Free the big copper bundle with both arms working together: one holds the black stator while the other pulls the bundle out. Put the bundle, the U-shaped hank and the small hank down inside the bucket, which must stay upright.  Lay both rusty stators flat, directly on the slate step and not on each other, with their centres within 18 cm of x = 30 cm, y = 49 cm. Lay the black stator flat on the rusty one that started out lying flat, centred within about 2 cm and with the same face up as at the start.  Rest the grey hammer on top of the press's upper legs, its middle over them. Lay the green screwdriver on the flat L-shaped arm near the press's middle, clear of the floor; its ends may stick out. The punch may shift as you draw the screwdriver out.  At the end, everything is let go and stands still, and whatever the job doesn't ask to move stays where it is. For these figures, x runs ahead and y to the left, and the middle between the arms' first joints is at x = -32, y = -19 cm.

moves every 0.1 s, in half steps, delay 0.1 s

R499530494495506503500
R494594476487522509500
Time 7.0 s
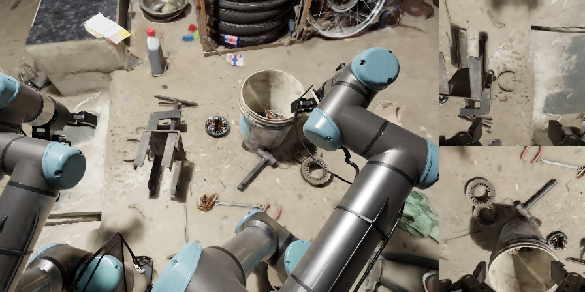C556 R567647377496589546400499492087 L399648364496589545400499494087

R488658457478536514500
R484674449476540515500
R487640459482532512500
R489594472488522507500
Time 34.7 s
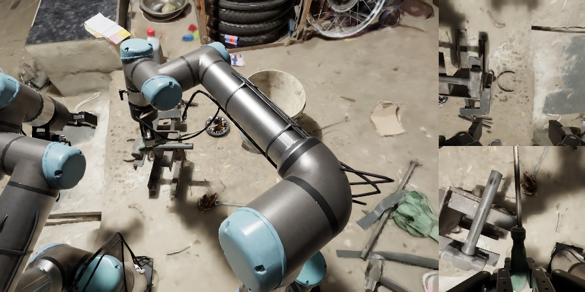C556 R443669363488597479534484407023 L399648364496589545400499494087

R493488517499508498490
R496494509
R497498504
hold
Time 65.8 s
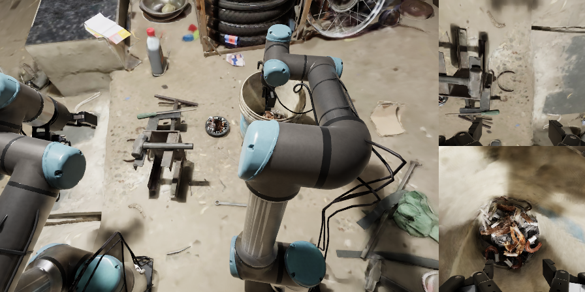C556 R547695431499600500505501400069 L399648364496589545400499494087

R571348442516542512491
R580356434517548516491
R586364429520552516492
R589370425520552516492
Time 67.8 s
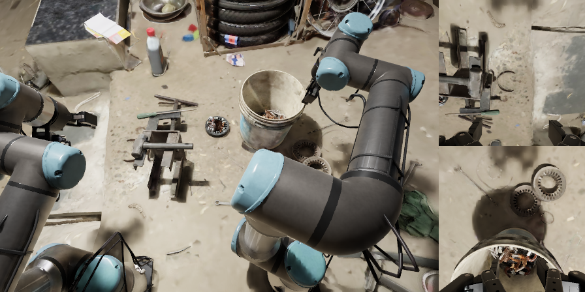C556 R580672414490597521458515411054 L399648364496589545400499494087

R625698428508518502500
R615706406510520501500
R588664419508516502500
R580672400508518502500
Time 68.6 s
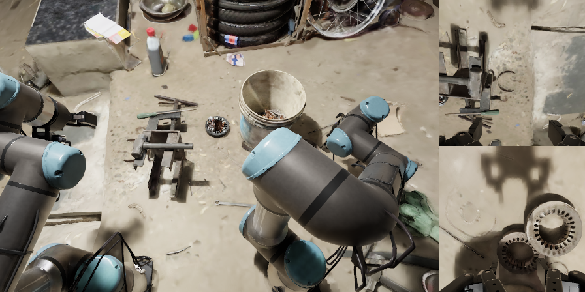C556 R605717394492595529445520419054 L399648364496589545400499494087

R512574437504508500500
R505542463503506501500
R501522481
R500512491
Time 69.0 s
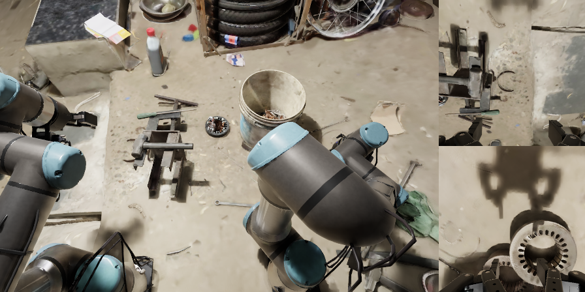C556 R607728385494595532441522422054 L399648364496589545400499494087

R500506496
R498504496
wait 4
R500510504
R499520507
R501528511
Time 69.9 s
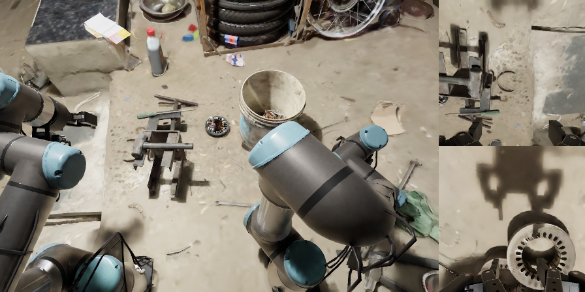C556 R607729384494595532441522423054 L399648364496589545400499494087

R501530511
R501530511
R499528510
R499528510
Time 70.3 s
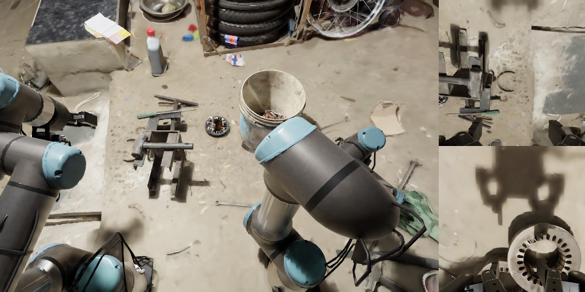C556 R608732385494594532441522423054 L399648364496589545400499494087

R498526508
R499524507
R499522507
R498520505
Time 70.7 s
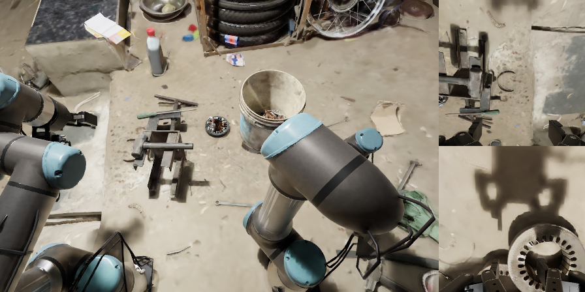C556 R607735386494594532441522423054 L399648364496589545400499494087

R498518505
R498518505
R498516505
R500514504
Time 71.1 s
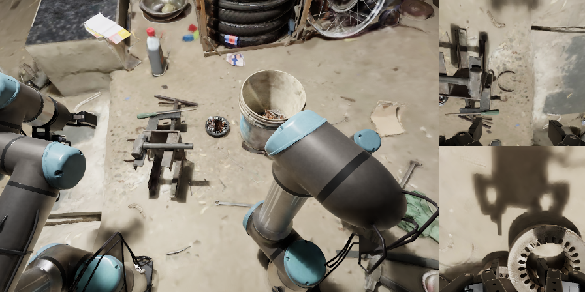C556 R607737387494594532441522423054 L399648364496589545400499494087

R499512503
R499512503
R499510503
R499510503
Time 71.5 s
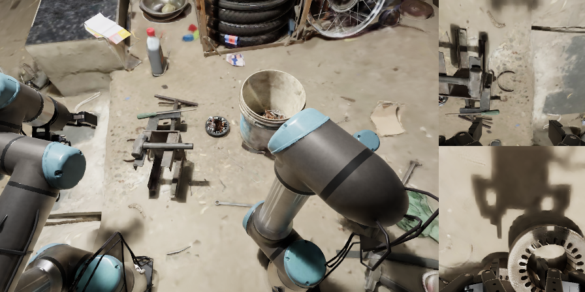C556 R607739387494594532441522423054 L399648364496589545400499494087

R499510503
R499510503
R499508503
R499508503
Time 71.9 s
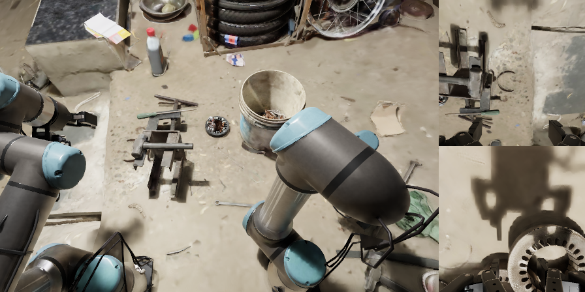C556 R607740388494594532441522423054 L399648364496589545400499494087

R499508503
R499508503
R499508503
R499510503
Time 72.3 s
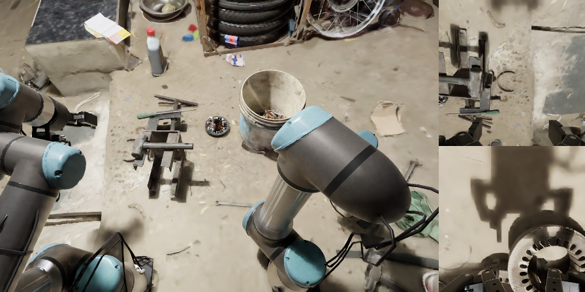C556 R607741388494594532441522423054 L399648364496589545400499494087

R498508501
R498506501500500500460
R498504501500500500460
R500502500500500500460
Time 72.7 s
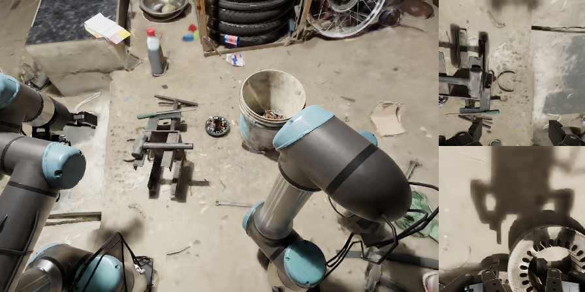C556 R607741388494594532441522423054 L399648364496589545400499494087

hold
R500500500500500500460
R500500500500500500472
R500500500500500500472
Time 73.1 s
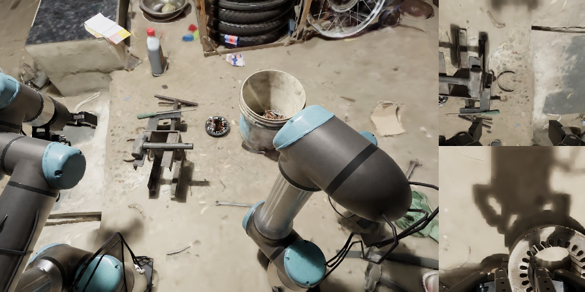C556 R607741388494594532441522423029 L399648364496589545400499494087

R500500500500500500472
R500486496
R501472490
R503458485
R505448484
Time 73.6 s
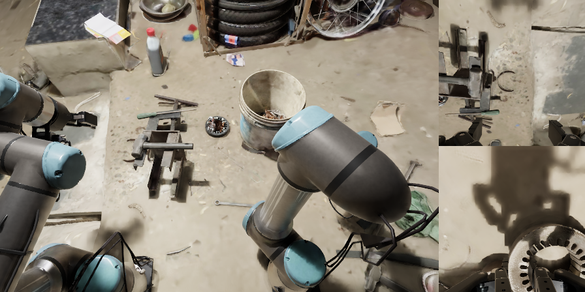C556 R607740388493595532441522423028 L399648364496589545400499494087

R505456488
R505466493
R504480498
R503488501
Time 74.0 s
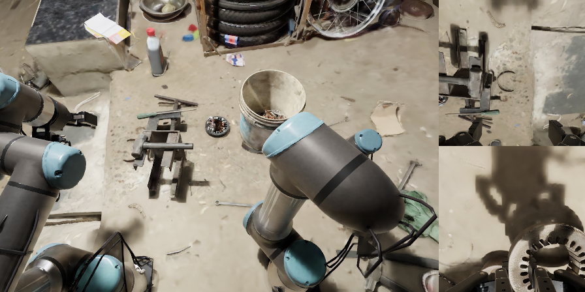C556 R607736386493595532440522423028 L399648364496589545400499494087

R504492503
R504494503
R504494503
R502494504
R493488499
R463470486496500502490
R418446467492500502490
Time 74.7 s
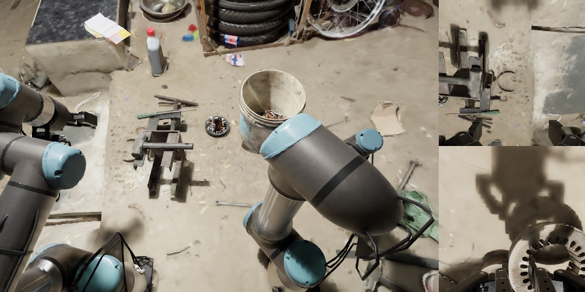C556 R607735386493595532441522423028 L399648364496589545400499494087

R369424439485500506490
R328408408480500506490
R300404378476498506490
R340428397481498503490
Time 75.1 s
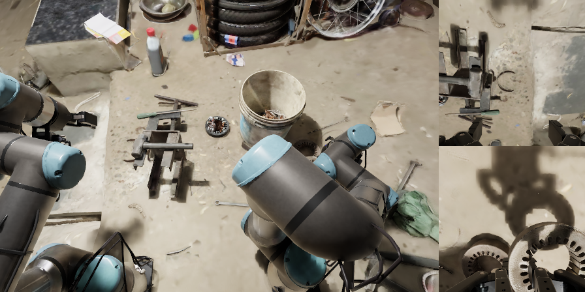C556 R593726379491596527440517422028 L399648364496589545400499494087

R339438382481498503490
R348450377481500503490
R359460376483500502490
R384472394485500501490
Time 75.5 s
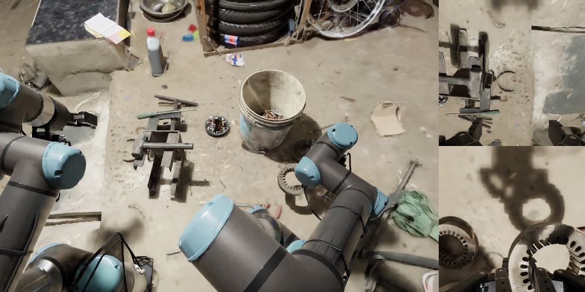C556 R573718365490598519440509420028 L399648364496589545400499494087

R421482424491500500490
R453490455493500499490
R476494477
R489496488
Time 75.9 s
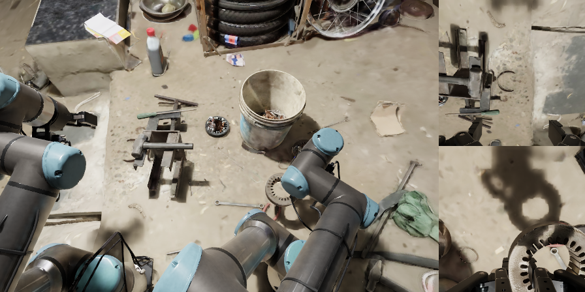C556 R562716355489598514440505420028 L399648364496589545400499494087

R495498496
hold
hold
R498498505
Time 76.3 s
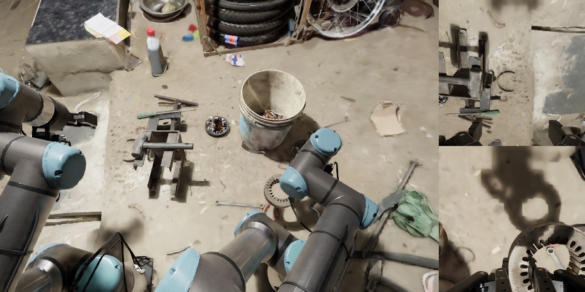C556 R561715354489599513440504420028 L399648364496589545400499494087

R492500518497500499490
R482504539495500498490
R467510565492498498490
R445524593489498497490
R418542617486498494490
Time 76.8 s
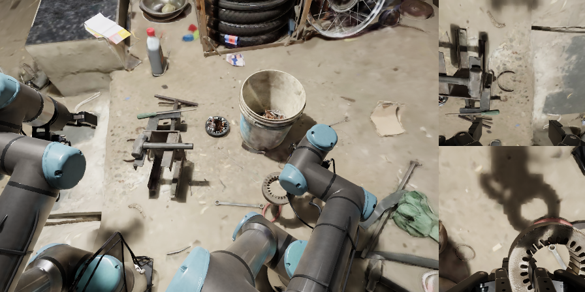C556 R559716358490599511441503420028 L399648364496589545400499494087

R387562631485500492490
R356584637485500490490
R329604630486500487490
R312618615490500485490
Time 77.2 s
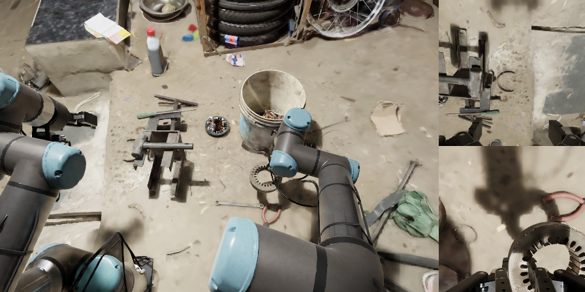C556 R547723372492600504441499419028 L399648364496589545400499494087

R311622592492500486490
R327614566496500488490
R363590544497500490490
R407562525499500494490
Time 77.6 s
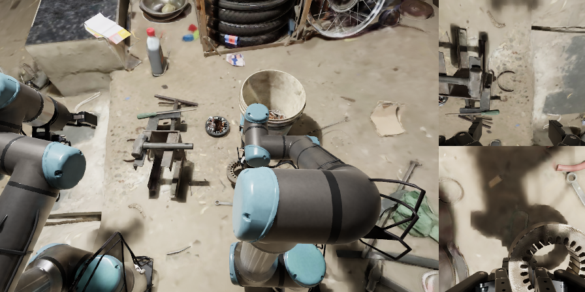C556 R525736384498600500441499419028 L399648364496589545400499494087

R444536514
R472518508
R487508505
R496502505
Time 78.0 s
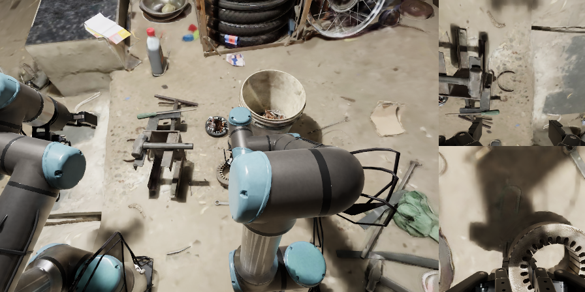C556 R517742386500600500441500419028 L399648364496589545400499494087

R497500504
R500500504
R499498503
R499498503
R499500503
R499502503
R499504503
R499506503
R499508503
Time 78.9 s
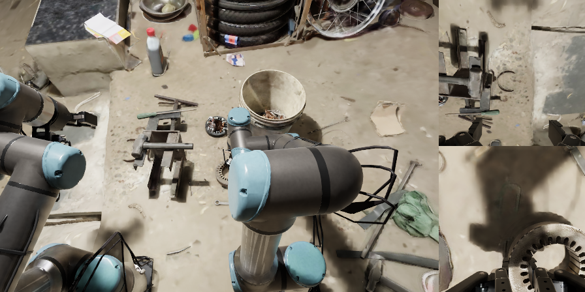C556 R516743387500600500441500419028 L399648364496589545400499494087

R501508502
R500508500
R500508500
R500506500
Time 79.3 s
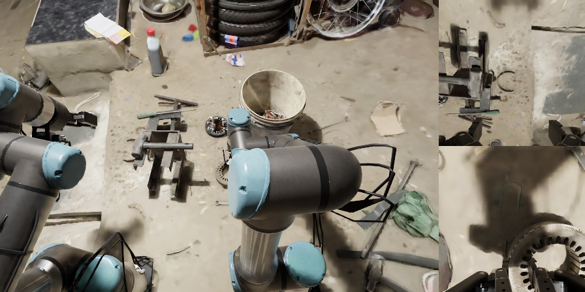C556 R516744387500600500441500419028 L399648364496589545400499494087

R500506500
R501506502
R501508502
R501508502
